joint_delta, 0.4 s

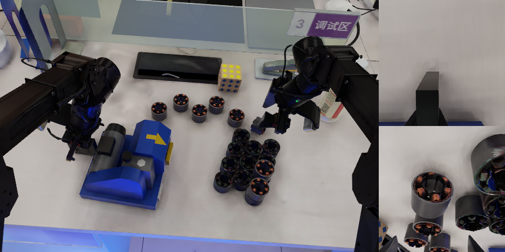R joints 1 126 111 -60 -20 111, 486 -226 82, 19 35 -92, -95 31 -8, 59. L joints -20 127 110 -74 -19 -99, 421 213 60, 6 32 -95, 98 -18 0, 14. Camera 3 -2 715, 58 -5 -82, -3 -100 4

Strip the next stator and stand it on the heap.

R496513507500515623502 L494502501498533505486
